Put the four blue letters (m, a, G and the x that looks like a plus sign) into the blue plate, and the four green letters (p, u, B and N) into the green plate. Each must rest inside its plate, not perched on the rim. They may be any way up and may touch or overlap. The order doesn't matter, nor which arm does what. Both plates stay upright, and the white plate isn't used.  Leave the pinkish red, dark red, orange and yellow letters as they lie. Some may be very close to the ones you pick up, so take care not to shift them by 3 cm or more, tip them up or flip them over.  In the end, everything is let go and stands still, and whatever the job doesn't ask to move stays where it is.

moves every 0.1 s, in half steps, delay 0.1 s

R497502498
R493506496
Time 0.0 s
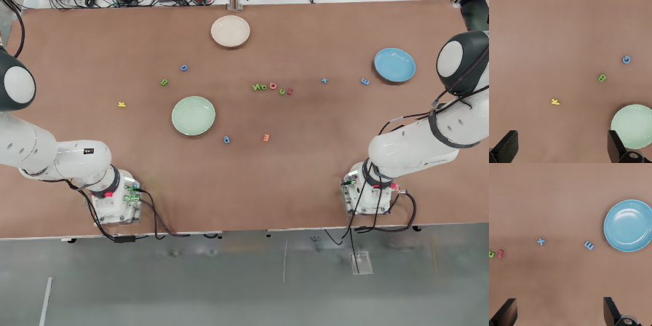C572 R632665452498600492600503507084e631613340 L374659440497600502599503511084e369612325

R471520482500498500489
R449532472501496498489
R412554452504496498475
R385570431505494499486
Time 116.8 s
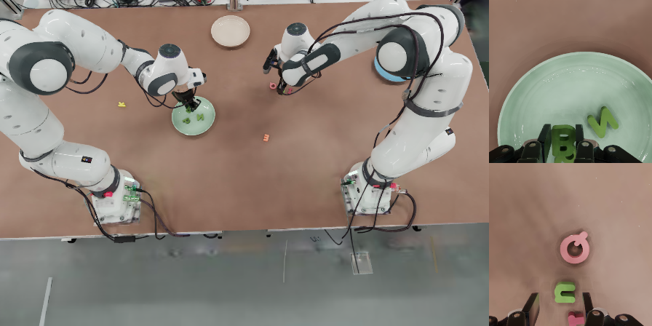C572 R547775430500600498540502592045e606629368 L440771400501600501589500454024e383620347

R504492500
R505492499
R507492497
R508492495
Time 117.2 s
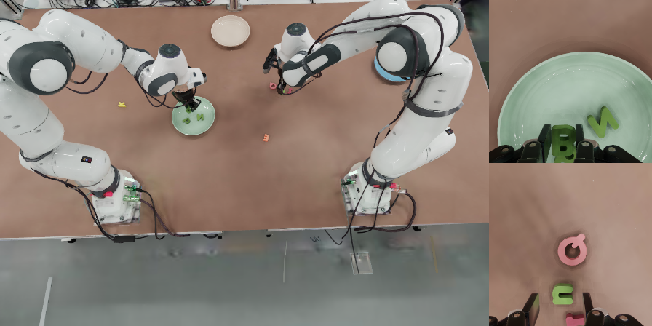C572 R547775431500600500540500592045e606629368 L440771400501600501589500454024e383620347

R508492495
R508492495
R508494495
R506496494 L500506500
R505500496 L502512501
R505500496 L502512501
R502506497 L504516500
R501512498 L505522499
R500516500 L508524498
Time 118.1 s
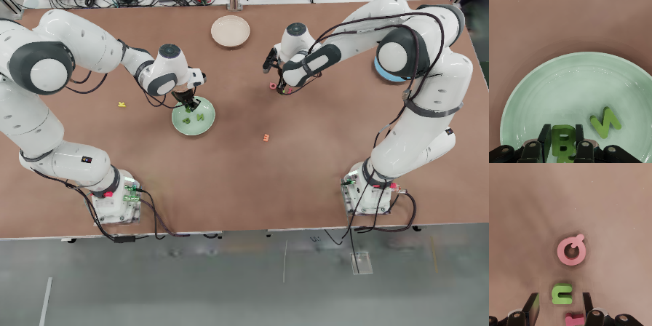C572 R547775431501600500540500592045e607629368 L440772401500600501589501454024e383621348

R497522501 L510528499
R497526501 L512530500
R497530501 L512528503
R497534501 L512528503
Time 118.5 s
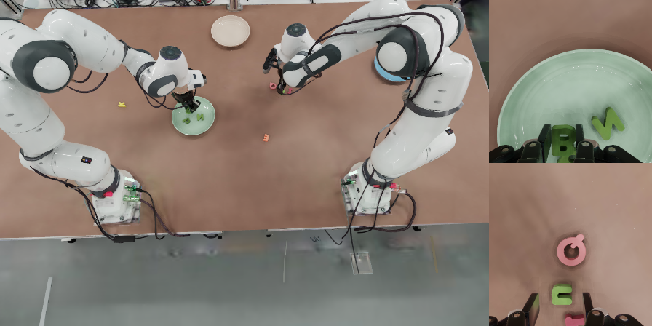C572 R547776431501600500540500592045e606630368 L439774400499600501589501454024e384622350

R497536501 L512528503
R498530503 L511522502
R496528502 L512520500
R495526504 L512520500
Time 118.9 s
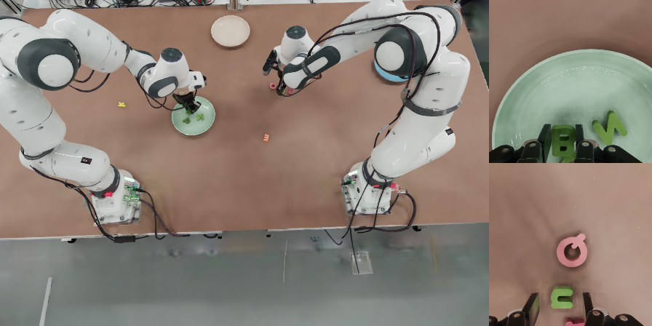C572 R547778430500600500540500592045e606631369 L440777400499600500589501454024e384623351

R495524504 L511518502
R495526504 L511518502
R495526504 L511518502
R495528504 L511516502
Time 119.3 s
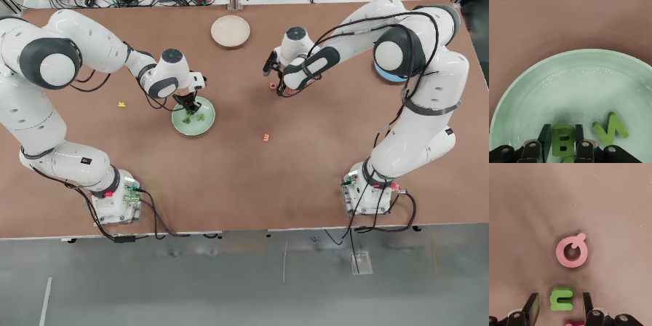C572 R548779430500600500540500592045e606631370 L440778400499600501589501454024e384623352

R493528503 L511516502
R493528503 L511516502
R492528505 L511514502
R494526506 L510512499
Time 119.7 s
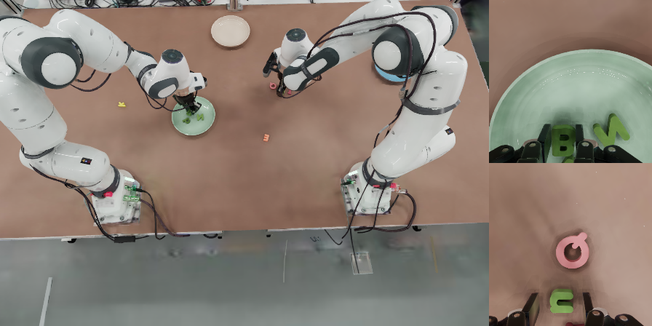C572 R548781430500600500540500592045e605632371 L440778401499600500589501454024e385624353

R494526506 L510512499
R493526508 L510510499
R493528508 L509510501
R493528508 L509510501
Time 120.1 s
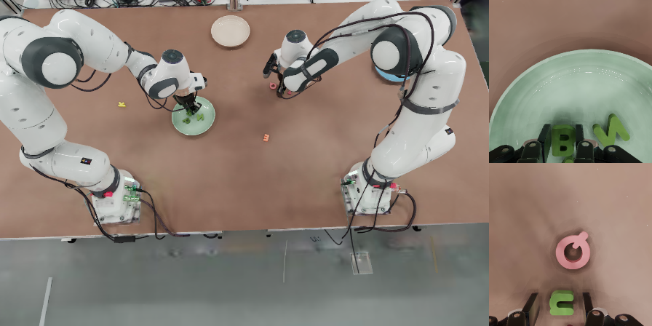C572 R548782430500600500540500592045e605633371 L440778400499600500589501454024e385624353

R491528507 L509510501
R491532507 L509510501
R500500500 L500500500500500500490
L500500500
hold
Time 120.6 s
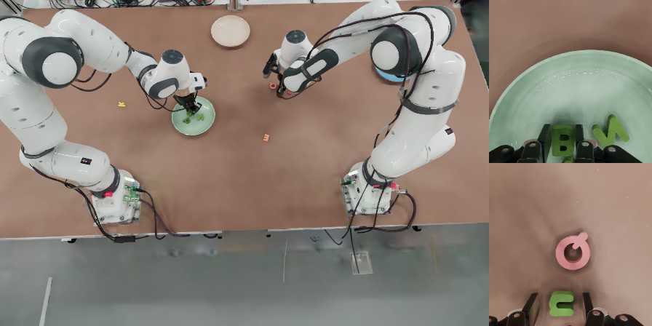C572 R548782430500600500540500592045e605633371 L440779401500600501589501454024e385624353

hold
R500496500
R500490500
R500490500500500500460
R500492500500500500460
R501496498497500501460
R502500497497500501473
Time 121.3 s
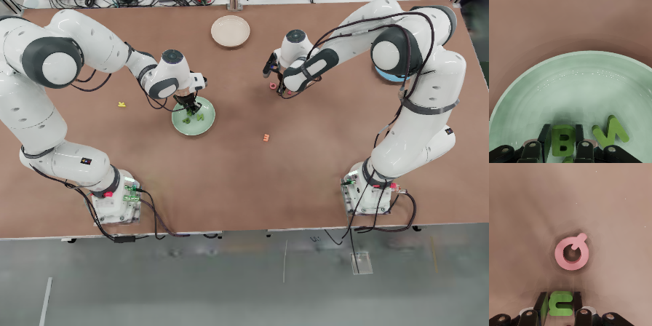C572 R548781431500600500540499592025e605632371 L440779401500600501589501454024e385624353

R502500497497500501477
R502500497497500501477
R502500497497500501477
hold
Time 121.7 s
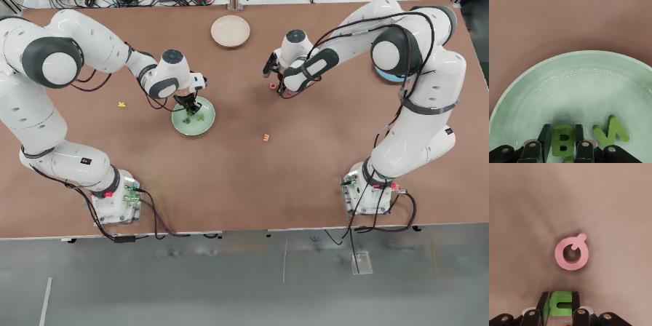C572 R548781431500600501540499592023e605632371 L440779401499600500589501454024e385624353

hold
hold
hold
hold
hold
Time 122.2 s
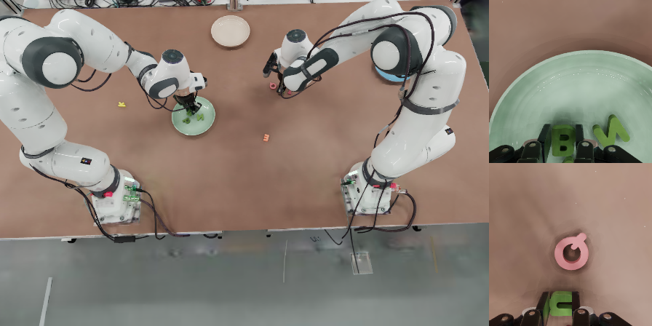C572 R548782430500600500540500591023e605632371 L440779401499600500589501454024e385624353

hold
hold
hold
R499492497 L500506500
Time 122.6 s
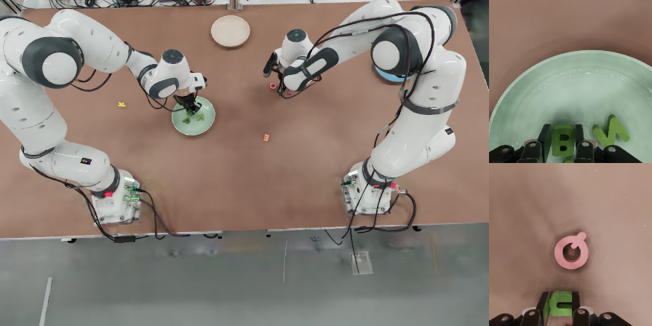C572 R548782430500600499540501592023e605632371 L440779401499600500589501454024e385624353

R499484497 L500512500
R498452499 L500514500500500500514
R497422501 L500514500500500500514
R493396500 L502512501501500498514
R487382499 L503508502499498497508
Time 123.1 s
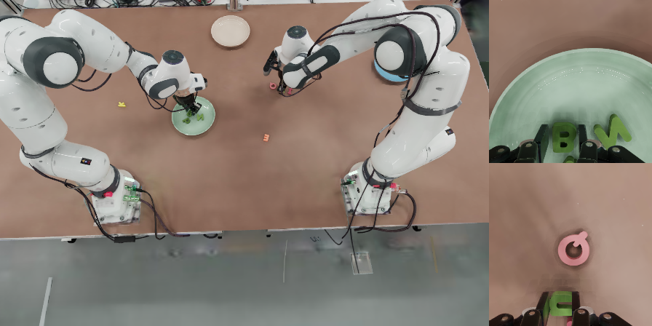C572 R547775430500600498540502592023e607629367 L439779400498600500589502454038e385624354

R464404490 L503500502
R445432483503500502490 L503492502
R412466475 L503462502
R388492472504502505490 L503434502
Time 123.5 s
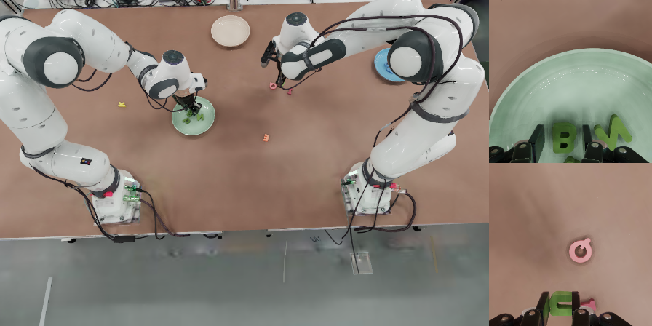C572 R543762428500600499539501592023e609624361 L440779401499600501589502454038e385624353

R367504473504504505490 L493402500
R354510475504504505490 L477378503
R350516482504504505490 L441378509501502498523
R349520486504504505490 L407388514503502499523
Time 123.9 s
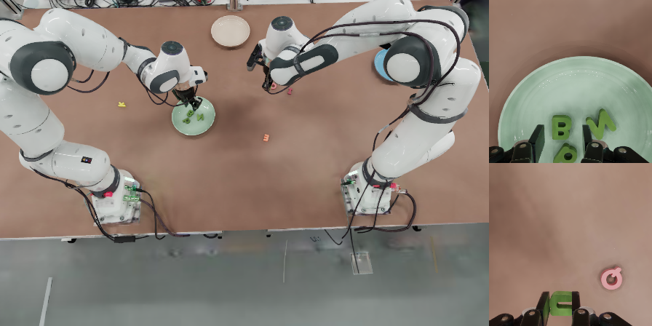C572 R524759420496600500539502592023e603626360 L440766402499600499589500455038e382619344

R352522490505504503490 L368402518503502499540
R351522492505504503490 L340412521503502499532
R351522492506504501490 L323414522501502498522
R348520493506502501490 L318412523502500497510
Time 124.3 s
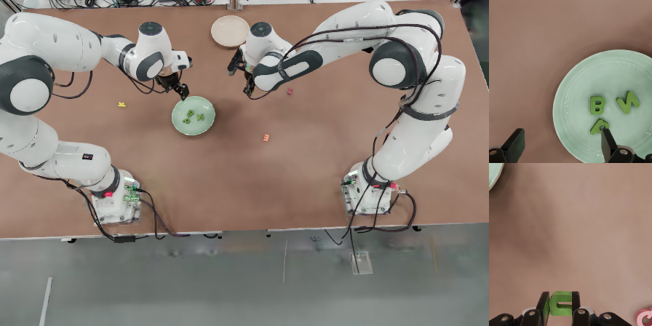C572 R504760415493600500539503592023e595631362 L422752408498600499589501454083e378614329

R348522493508502502490 L320410524
R348522493508504502490 L325408523
R350524494508504502490 L329410523
R349524495508504502490 L334412524
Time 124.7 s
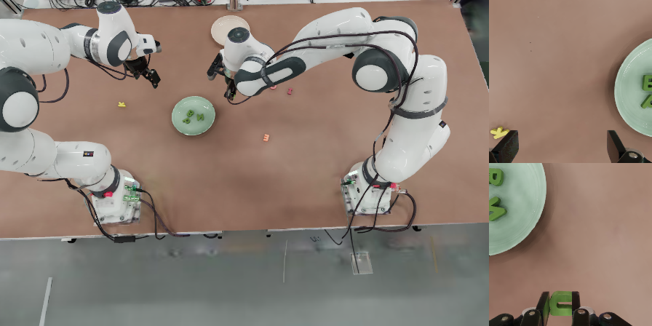C572 R484759409490600500539504592023e586638363 L394739413498600500589502455084e374612317

R348528497511504502490 L343414524
R349530498511504502490 L349416530
R349544498511504502490 L374430527
R349556498512504503490 L395444523
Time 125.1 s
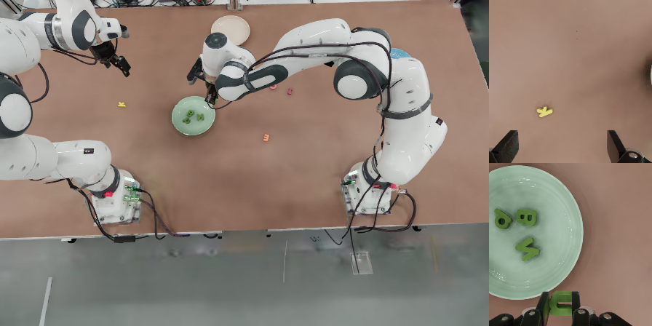C572 R464759403488599500538505592023e576649363 L371726418500600500590500456084e371611311

R365570503512506503490 L432466515
R379580507513506501490 L460480509500506500500
R410574514512506500490 L479492504499506502500
R432562520512506500490 L487496502499506502500
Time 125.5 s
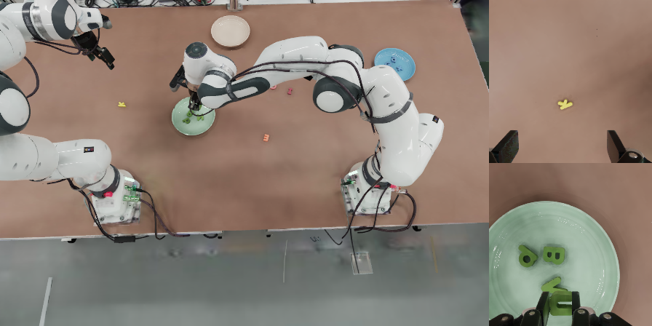C572 R449766399486599500538505592023e567662362 L364722419500600501590500456084e371611310

R457542525512506500490 L488498500
R472528527513506498490 L490500501
R483518525513504498490 L490500501
R488514521513504498490 L490500501
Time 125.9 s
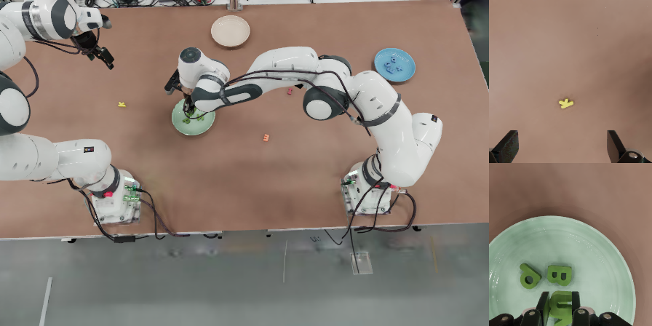C572 R445770400486599500539506592023e563669361 L364722419500600500590500456084e371611310

R488516516513504498490 L490500501
R491520515514504497490 L490500501
R491520515514504497490 L492500502
R491520515514504497490 L493500500
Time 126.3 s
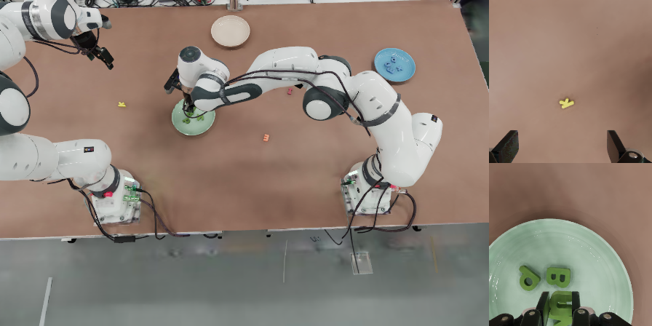C572 R444769401485599500539506592023e563670361 L363722419500600500589500455084e371611310

R491520515513504498490
R491520515513504498490
R490518513510504499490
R488516512508502498490
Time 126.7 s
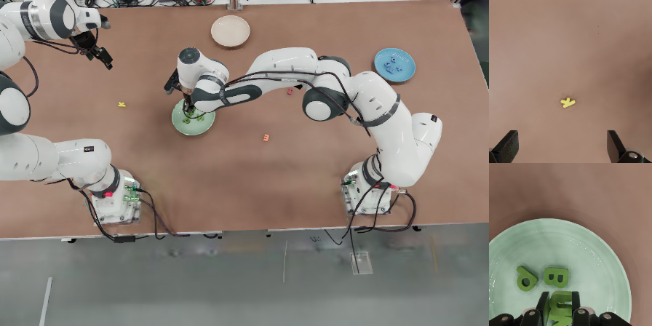C572 R445770401486599502539504592023e563670361 L362722419500600500589500454084e371611310

R490516513508502498490
R490516513508502498490
R490516513507502500490
R491516511507502500490
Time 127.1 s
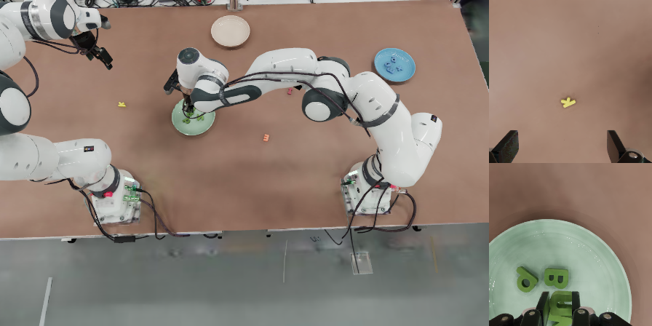C572 R444770401486599502540504592023e562671361 L362722419499600500589501454084e371611310

R491516511507502500490
R491516511507502500490
R491516511507502500490
R491516511507502500490
R491516511507502500490
R492514509507502500490
R491510507
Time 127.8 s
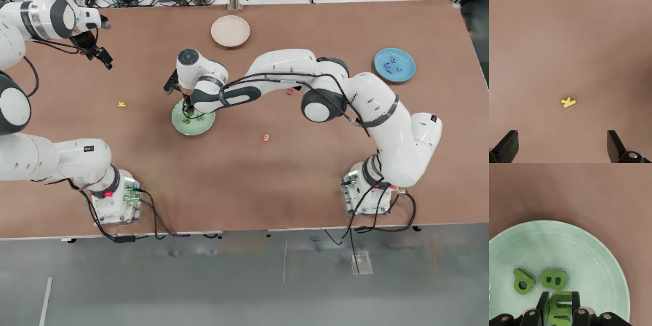C572 R444771402487599504540502592023e562671361 L362722419499600500589501454084e371611310

R493504503
R495500504
R498498503
R500498504
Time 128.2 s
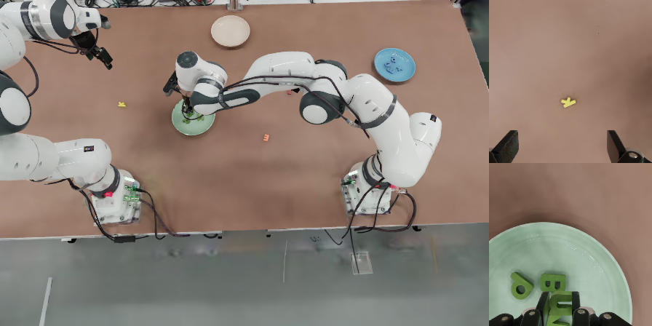C572 R443772402487599505540501592023e561673360 L362722419499600500589501454084e371611310

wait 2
R499504502
R499510502
R499520502
R497528501
R497530501
R495528501
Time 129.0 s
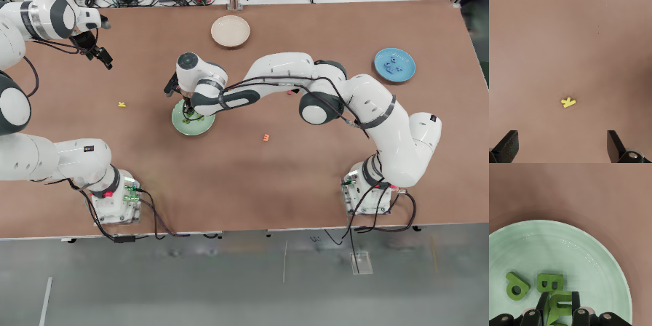C572 R444775402488599505540500592023e561674360 L362722419499600500589501454084e371611310

R495524501
R493518500
R493514500
R495512501
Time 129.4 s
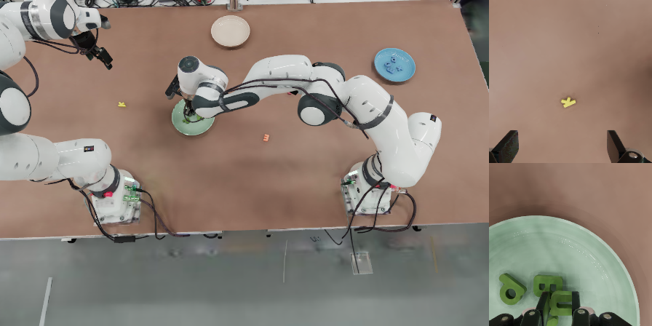C572 R444778402488599505540500592023e561676360 L362722419499600500589501454084e371611310

R495512501
R495514501
R495514501501500503514
R495514501501500503514
R495514501501500503514
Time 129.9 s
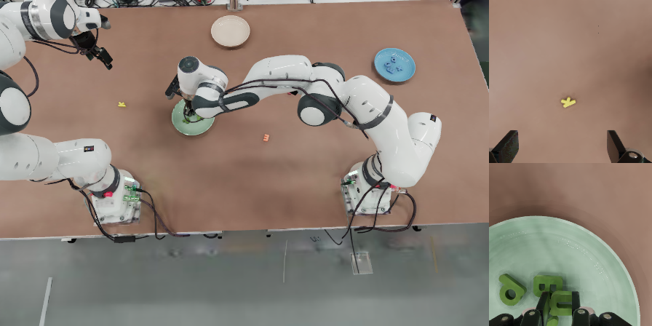C572 R444778402488599505540500592029e561676360 L362722419499600500589500454084e371611311

R495514501501500503508
R495502501
R495494501
R496466500
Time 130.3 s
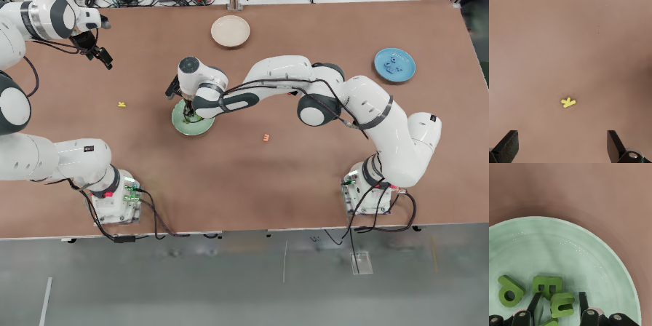C572 R444779402487599505540500592037e561676360 L362722419499600500589501454084e371611311

R497438501
R509406496
R522382490
R560378471495500492524
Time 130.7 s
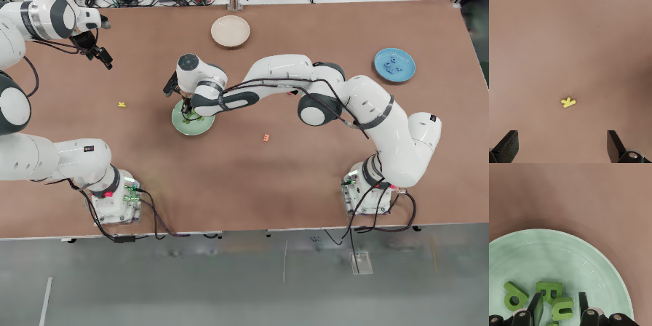C572 R441771404484598507540500591037e562673360 L362722419499600500589501454084e371611311

R598384454494500487524
R636396437490500485540
R664406426489500484531
R667418423487500483522
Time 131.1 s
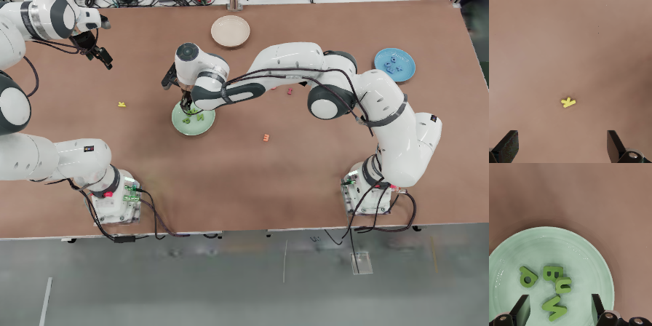C572 R449757401487599508540498591075e567658359 L362722419499600500589500454084e371611311

R661428426488500486509
R629448437490500489500
R599466448490500494500
R568482457490502497500
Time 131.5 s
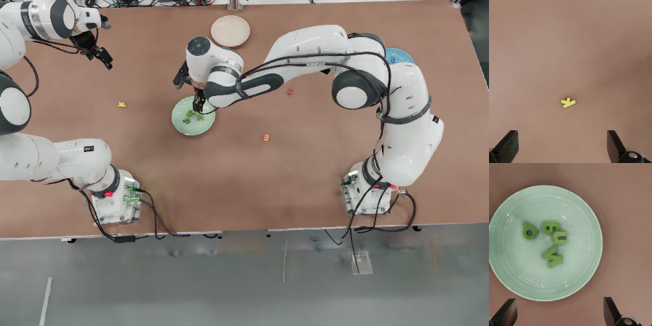C572 R464748396493600507540497592084e576643356 L362722419500600500589500454084e371611311

R547490465489502498500
R535494472491502499500
R530492474491502499500
R529490475493502500500
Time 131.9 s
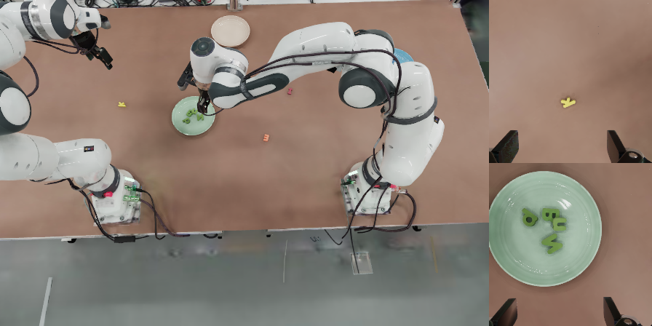C572 R466748394494600506540497592084e578640355 L362722419500600500589500454084e371611311

R526488476492502502500
R526488476492500502500
R528488477493500500500
R529488475491500499500
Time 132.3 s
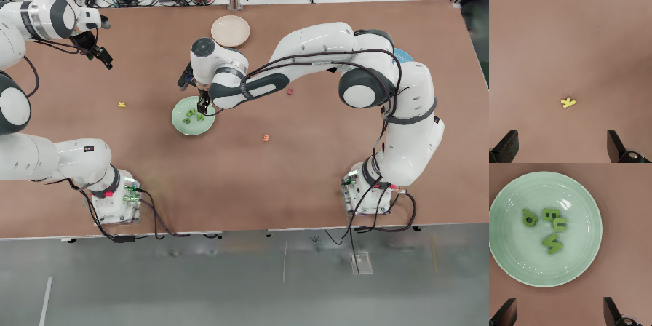C572 R466748394494600506540497592084e578640356 L362722419500600500589500454084e371611311

R529488475491500499500
R528488477491500499500
R528488477491500499500
R529488475491500499500
R529488475491500499500
R529488475491500499500
R529488475491500499500
R529488475491500499500
R528488480494500499500
R526492483
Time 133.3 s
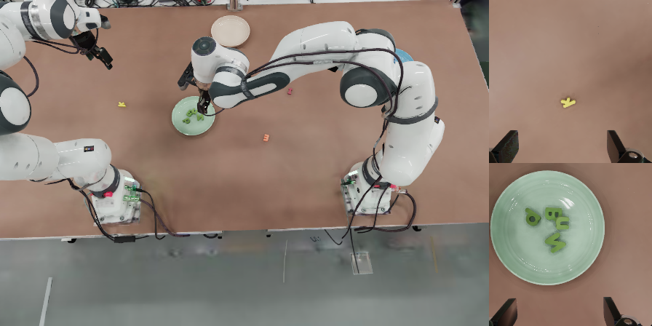C572 R467747393493600504541499591084e579639356 L362722419500600500589500454084e371611311

R522498487
R515504490
R512508491
R508508495
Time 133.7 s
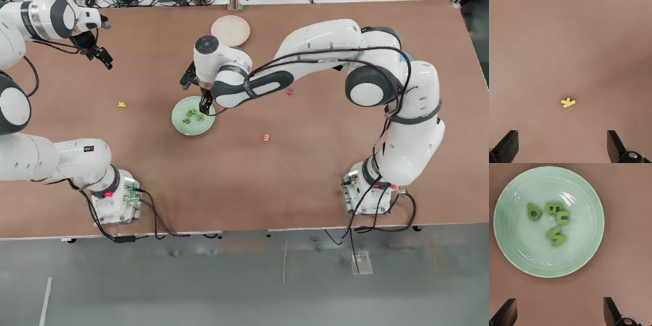C572 R469746392493600504541499591084e581637355 L362722419500600500589500454084e371611311

R505506496
R504504498
R504504498
R504504498
R504504498
R504504498
R503502499
R501502498
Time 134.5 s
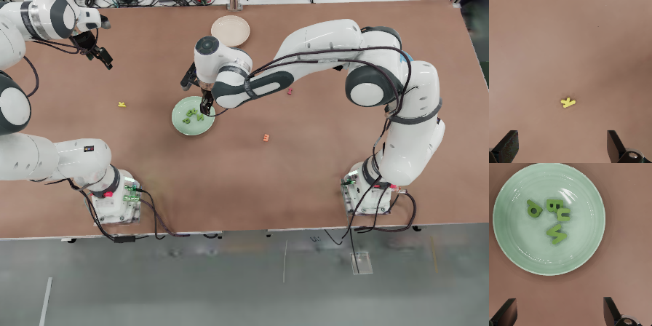C572 R470747391494600503541500591084e581637355 L362722419500600500589500454084e371611311

hold
hold
hold
hold
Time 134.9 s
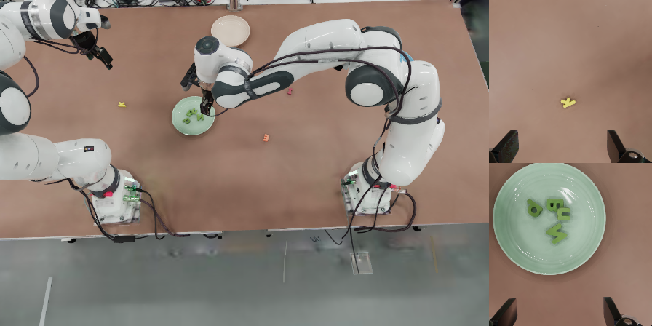C572 R470747391494600503541500591084e581637355 L362722419500600500589500454084e371611311

hold
hold
hold
hold
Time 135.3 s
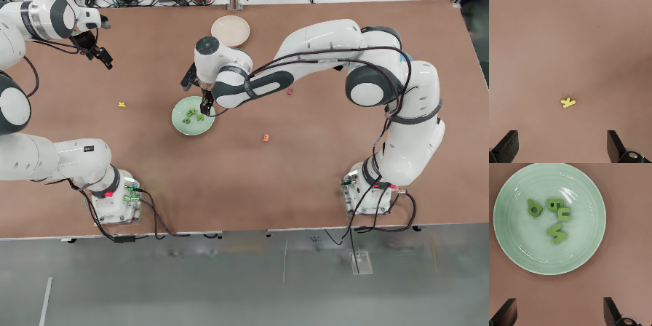C572 R470747391494600503541500591084e581637355 L362722419500600500589500454084e371611311

done
